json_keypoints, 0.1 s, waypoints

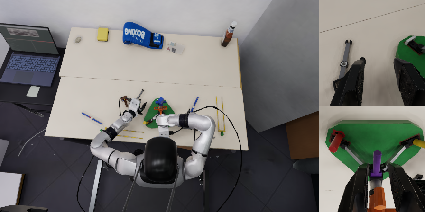R 244 3 109, 24 4 -97, -16 99 0, 23. L 365 122 62, 80 -44 -41, -46 -88 4, 34. Camera -13 14 1079, 33 1 -94, 6 -100 1
{"right": {"points": [215.8, -1.3, 225.4, 247.8, -17.6, 109.0, 241.1, 24.4, 109.0]}, "left": {"points": [269.4, 175.1, 111.5, 352.7, 98.7, 62.9, 377.6, 146.1, 60.7]}}

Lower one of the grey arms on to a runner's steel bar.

{"right": {"points": [215.5, -0.4, 225.5, 247.3, -18.3, 109.1, 240.9, 24.7, 108.9]}, "left": {"points": [236.3, 177.6, 104.6, 335.9, 136.2, 45.5, 343.0, 189.7, 44.6]}}
